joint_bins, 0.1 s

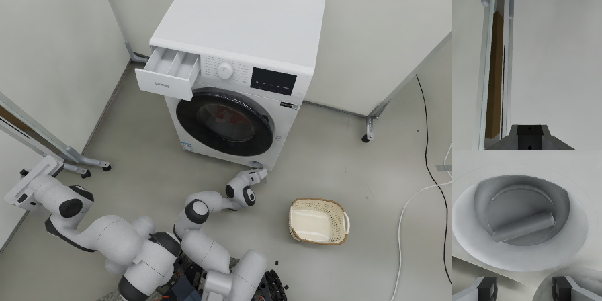R joints 73 76 -55 -131 24 206 58, 604 -203 80, 78 -42 -46, 1 -72 69, 45. L joints 76 -51 -6 -161 -14 192 -127, 121 647 615, 25 96 -13, -97 25 0, 0. Camera 12 -168 1444, 44 12 -89, 27 -96 0

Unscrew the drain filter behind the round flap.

128 128 128 128 130 128 127 149 128 128 128 128 128 128 128 0
